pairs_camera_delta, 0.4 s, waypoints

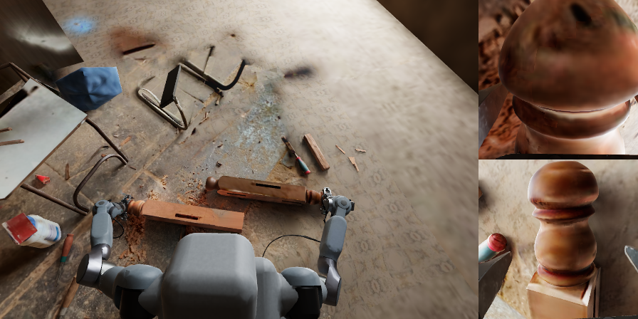R 475 231 1391, 5 7 100, -13 99 -6, 101. L -646 286 1458, 4 13 99, 14 -98 13, 101. Camera 1462, 1 -47 -88

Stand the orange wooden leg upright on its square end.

R: position x=+0 y=+0 z=+0 | L: position x=+1 y=+2 z=+8 rotation rx=-0.1 ry=+0.1 rz=+0.1 grip=-40
